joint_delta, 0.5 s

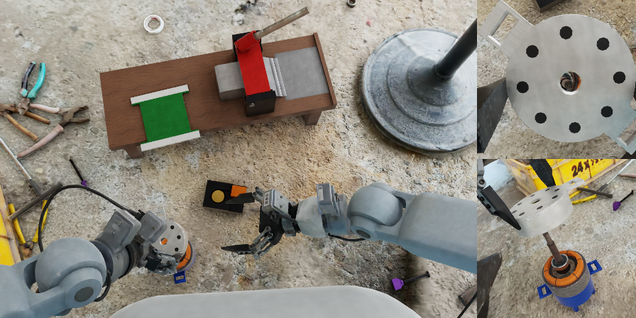R joints -27 34 -61 100 50 11 -27, 258 28 252, 2 94 -35, 95 -13 -27, 101. L joints 60 -17 25 -132 -67 40 -24, 233 150 230, 24 -32 -92, -65 -76 9, 86. Camera 104 7 1197, 29 -2 -96, -5 -100 0

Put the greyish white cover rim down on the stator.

R509493490522409512528501 L196447818505351524316459
